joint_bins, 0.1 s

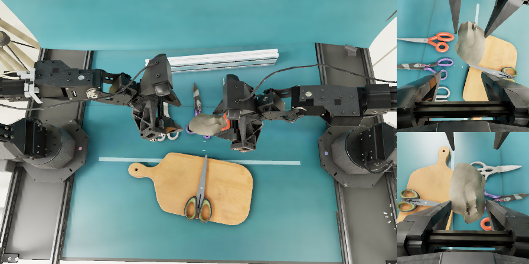R joints -6 -11 29 10 27 -12, 32 -35 218, 1 70 -71, 100 -2 -1, 52. L joints 10 -16 29 -14 34 8, 44 59 238, -3 -69 -72, -98 -13 16, 65. Camera -168 2 806, 29 1 -96, 2 -100 -1

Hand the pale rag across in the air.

128 129 127 128 128 128 47 127 127 129 127 126 133 240
